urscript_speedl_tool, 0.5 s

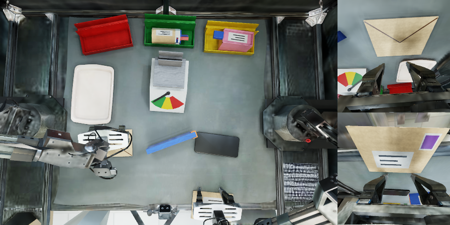R 164 691 -238, 2 96 28, -100 1 4, 66. L -188 665 -7, -1 96 27, -100 -1 -2, 66. Camera 705, 2 100 7, 100 -2 0

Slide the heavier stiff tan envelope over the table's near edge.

speedl(in_tool([-0.044, 0.016, -0.096, 0.00, 0.00, 0.00]), a=5) # right
rq_move(2) # right
speedl(in_tool([0.000, 0.000, 0.000, 0.00, 0.00, 0.00]), a=5) # left
rq_move(0) # left
